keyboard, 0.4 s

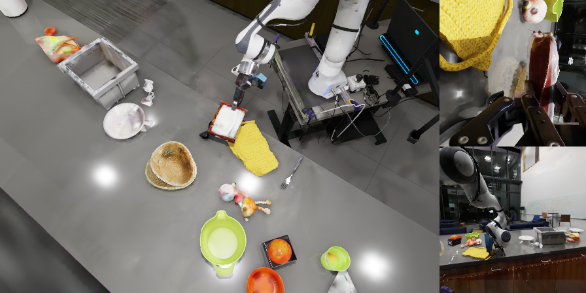R 52 1090 753, -34 39 -86, -14 -92 -36, 26. Camera 1235, -1 89 45, 100 2 0

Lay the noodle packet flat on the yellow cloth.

> d38 f7 s39 i3 q2 l2 x26
